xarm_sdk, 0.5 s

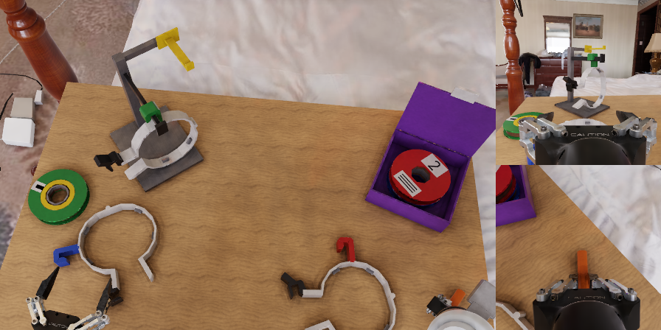R 418 -396 116, 40 -27 -87, -55 -83 0, 17. L 347 288 217, 99 -6 -10, -6 -100 4, 101. Camera 154 -41 1076, 47 8 -88, 16 -99 0
right.set_servo_cartesian([417.5, -396.4, 115.6, 179.7, -29.2, -33.3])
right.set_gripper_position(141)
left.set_servo_cartesian([347.0, 287.6, 217.4, 161.2, -83.7, 15.4])
left.set_gripper_position(850)

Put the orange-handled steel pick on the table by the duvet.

right.set_servo_cartesian([423.3, -334.2, 178.8, 201.3, -31.4, -24.2])
right.set_gripper_position(0)
